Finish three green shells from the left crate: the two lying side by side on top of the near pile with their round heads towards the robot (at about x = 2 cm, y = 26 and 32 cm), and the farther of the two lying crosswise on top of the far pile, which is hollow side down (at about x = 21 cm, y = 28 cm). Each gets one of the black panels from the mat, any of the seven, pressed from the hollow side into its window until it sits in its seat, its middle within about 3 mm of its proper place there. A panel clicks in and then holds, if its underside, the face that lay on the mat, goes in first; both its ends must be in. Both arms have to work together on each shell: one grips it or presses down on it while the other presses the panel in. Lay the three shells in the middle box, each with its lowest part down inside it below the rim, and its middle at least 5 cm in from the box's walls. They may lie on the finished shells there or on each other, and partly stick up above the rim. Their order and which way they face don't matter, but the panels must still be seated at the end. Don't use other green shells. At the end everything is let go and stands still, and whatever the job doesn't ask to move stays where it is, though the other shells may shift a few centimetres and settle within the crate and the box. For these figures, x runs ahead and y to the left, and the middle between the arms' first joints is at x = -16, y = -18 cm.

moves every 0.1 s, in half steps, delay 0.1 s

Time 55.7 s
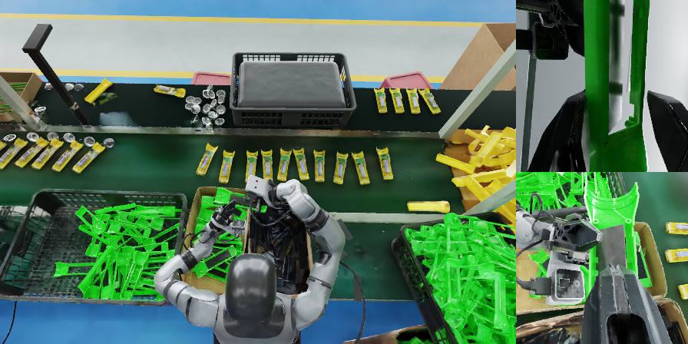C559 R488717353423562517518496598000e550705318 L483717355552427544509556582039e430747299

R495518503
R496518501
R498516501
R496514501
R496512499
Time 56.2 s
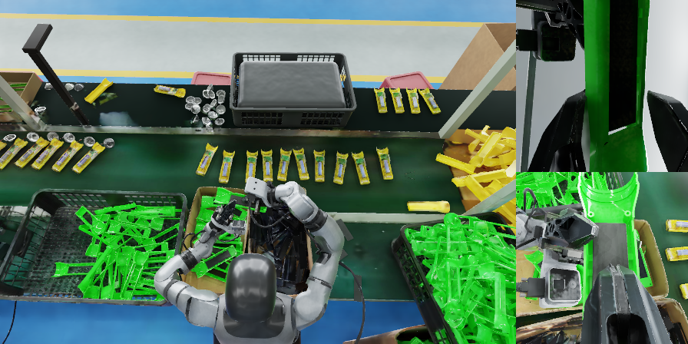C559 R487721353423562517519497598000e550708318 L483718355552427544509556582039e430747299

R498508499
R499506498
R499504498
R501492496 L501496498
R505480497 L501496498
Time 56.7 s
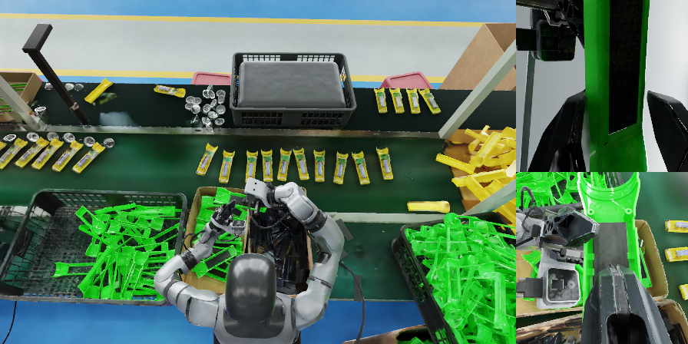C559 R487721354423561518519496598000e550708318 L483718355552427545509557582039e430747299

R511468497
R521462499
R525470498
R527478501
R525486500500504500540
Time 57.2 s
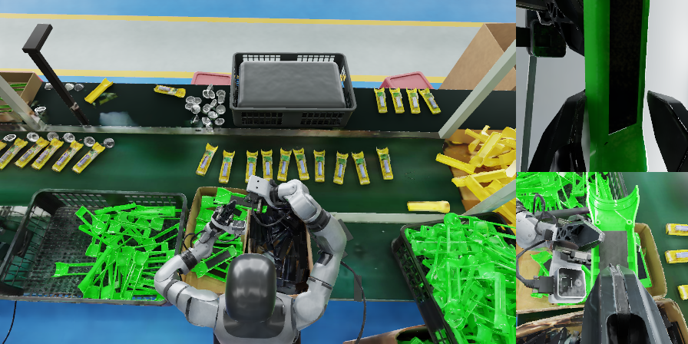C559 R490715352422561516517497598000e551704317 L483717355552427544510556582039e430747299

R524490502500502500540
R520494501500502500529
R518496501502502501509
R512500503
R508500502
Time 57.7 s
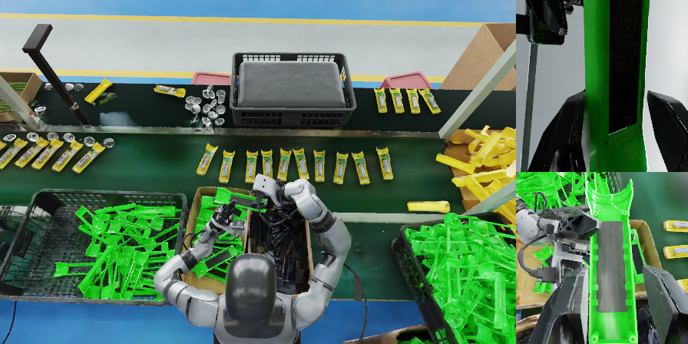C559 R494714352422561517519497598039e553703316 L483717355552427544509556582039e430747299

hold
hold
R503498503
R503498503
R503500503
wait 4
R523496498 L495516519480496499490
R547492494499502502500 L490532539457492497490
R573498497497508503500 L483552557434486493490
